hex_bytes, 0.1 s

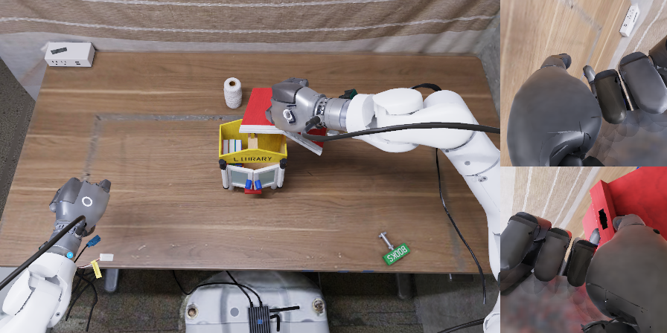R 86 702 471, 10 72 68, 96 11 -25, 20, tips -34 -150 231, -30 -176 231, -14 -149 134, 6 -152 126, 27 -156 120. L -350 827 308, -39 82 41, 15 -39 91, 24, tips -40 150 231, -40 179 230, -9 137 133, 10 139 129, 36 142 125. Camera 1037, 0 90 43, 100 0 0

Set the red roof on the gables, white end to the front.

7937627ED85481D766FFF800800800800800800800800800800800800800800800800800800800800800B79800800800800800800800800800800800800800800800
